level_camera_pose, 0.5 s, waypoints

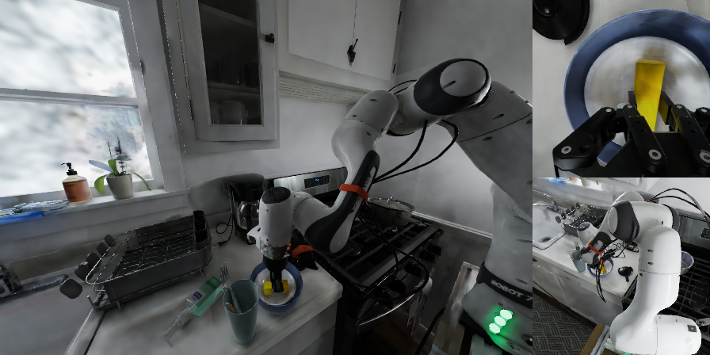R 14 457 402, -2 98 18, 10 18 -98, 31. Camera 495, -1 22 97, 100 3 0
R503614350498598518510518402031

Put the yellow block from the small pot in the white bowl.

R504614350499599517509517402045
